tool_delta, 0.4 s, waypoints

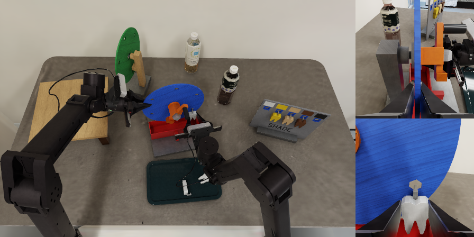R 68 764 450, -21 8 97, 98 0 22, 30. L -91 665 434, 90 37 20, 22 0 -98, 5. Camera 873, 1 87 50, 100 -1 0

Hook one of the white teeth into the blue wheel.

R498499500501499500512 L500500500500500500495
